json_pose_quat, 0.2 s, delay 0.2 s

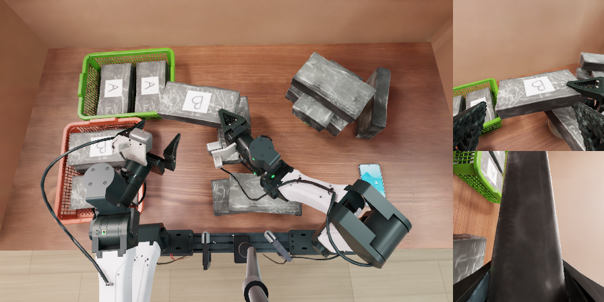R 336 49 221, 81 58 -9, 6 7 100, 48. L 254 199 326, 91 -37 -16, -38 -92 -1, 88. Camera 15 26 913, 31 2 -95, 0 -100 -2
{"right": {"position": [0.336, 0.049, 0.221], "rotation": [0.316, 0.328, 0.661, 0.596], "gripper": 0.048}, "left": {"position": [0.254, 0.199, 0.326], "rotation": [0.123, 0.745, -0.150, 0.638], "gripper": 0.088}}

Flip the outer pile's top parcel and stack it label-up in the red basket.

{"right": {"position": [0.337, 0.052, 0.253], "rotation": [0.319, 0.321, 0.634, 0.627], "gripper": 0.005}, "left": {"position": [0.251, 0.193, 0.310], "rotation": [0.137, 0.751, -0.161, 0.626]}}
